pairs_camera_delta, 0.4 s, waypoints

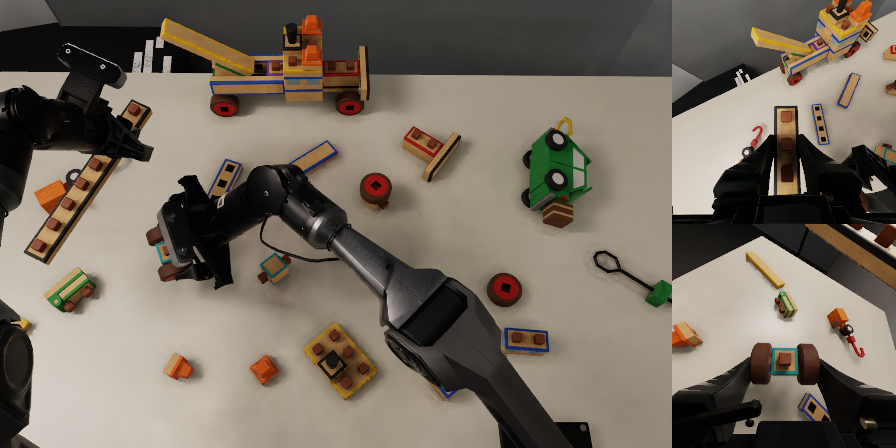R -234 36 840, -73 36 58, -35 -93 14, 75. L -299 -130 799, 15 -11 98, 90 42 -9, 31. Camera 865, 1 -43 -90

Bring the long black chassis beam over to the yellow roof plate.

R: position x=+82 y=-22 z=-16 rotation rx=+8.9 ry=+3.0 rz=-1.9 grip=-12 | L: position x=+38 y=+61 z=-121 rotation rx=+6.0 ry=+4.5 rz=+18.4 grip=-13
